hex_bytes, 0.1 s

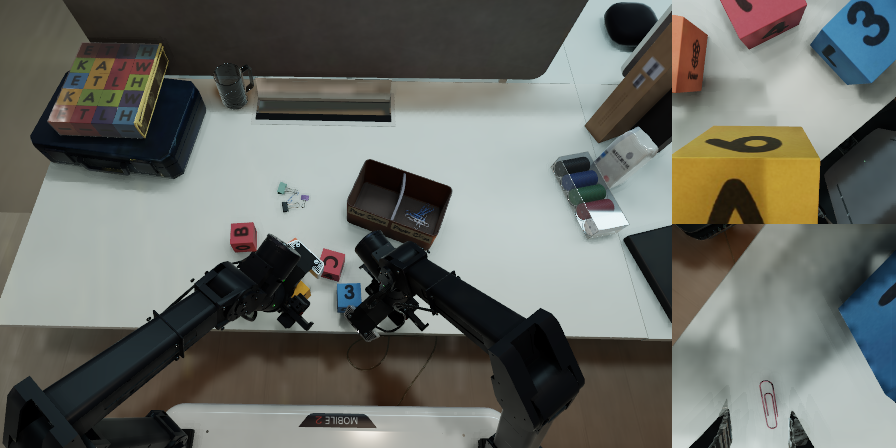R 110 873 219, 2 100 -2, -64 3 76, 27. L -94 782 215, 22 95 23, 72 0 -70, 43. Camera 895, 0 91 42, 100 0 0

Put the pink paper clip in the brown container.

7FE8018278018037F4AE78008008008008008008EE
